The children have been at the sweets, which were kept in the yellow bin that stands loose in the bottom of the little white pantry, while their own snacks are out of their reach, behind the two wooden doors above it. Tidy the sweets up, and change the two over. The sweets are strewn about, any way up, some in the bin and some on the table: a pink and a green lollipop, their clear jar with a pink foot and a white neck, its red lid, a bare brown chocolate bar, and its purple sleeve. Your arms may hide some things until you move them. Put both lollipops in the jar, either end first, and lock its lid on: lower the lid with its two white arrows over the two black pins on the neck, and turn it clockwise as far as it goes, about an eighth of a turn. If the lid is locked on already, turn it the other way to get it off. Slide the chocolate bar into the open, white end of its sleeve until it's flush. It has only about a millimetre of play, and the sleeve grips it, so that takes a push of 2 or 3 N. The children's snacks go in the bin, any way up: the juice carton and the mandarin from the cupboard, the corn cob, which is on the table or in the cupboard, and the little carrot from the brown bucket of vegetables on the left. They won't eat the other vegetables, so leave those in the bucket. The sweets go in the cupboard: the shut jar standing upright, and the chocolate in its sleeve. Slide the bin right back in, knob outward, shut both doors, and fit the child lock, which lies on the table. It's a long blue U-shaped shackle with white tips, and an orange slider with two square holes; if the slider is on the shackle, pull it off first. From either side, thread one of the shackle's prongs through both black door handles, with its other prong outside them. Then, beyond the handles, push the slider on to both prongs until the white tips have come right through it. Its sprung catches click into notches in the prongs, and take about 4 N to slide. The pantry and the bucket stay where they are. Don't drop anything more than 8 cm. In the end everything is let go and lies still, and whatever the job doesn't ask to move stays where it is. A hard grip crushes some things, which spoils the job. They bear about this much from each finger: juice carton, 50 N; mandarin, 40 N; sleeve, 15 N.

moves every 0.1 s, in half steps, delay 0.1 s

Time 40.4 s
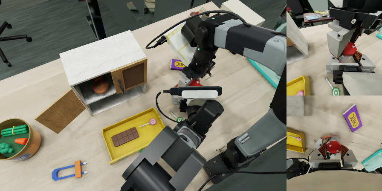C562 R547645340501600496570502572063 L546653342501533594600500499063

R498482505
R498482505
R498482505
R498482505
R498482505
R498486505
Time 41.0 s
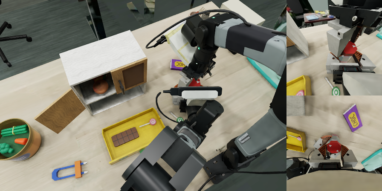C562 R547644340501600495570502572063 L546653342501533594600501499063

R498490505
R498492505
R498492505
R498492505
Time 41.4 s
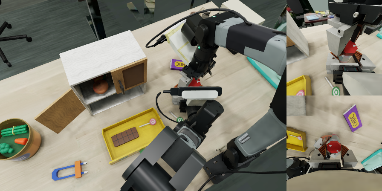C562 R547644340501600495569503572063 L546653342500533594600501500063

R498494505
R498494505
R499494504 L504500501
R499494504 L504500501
R499494504 L504500501
R499494504
R499496504
R499496504
hold
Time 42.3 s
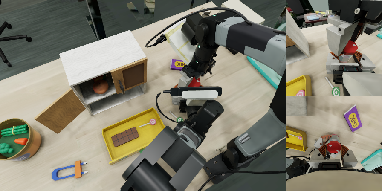C562 R547642341501600496567502574063 L546653342500533594600501500063

R501504497
R501508496
R501510496
R501510496
R502504493
R502500489495504498490
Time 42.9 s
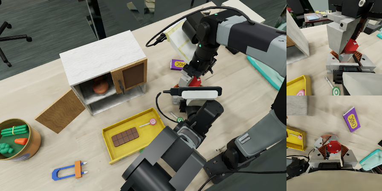C562 R547642341501600497568502574063 L546653342500533594600501500063

R502488489
R504478492
R498474507503502501490
R494476513505502502490
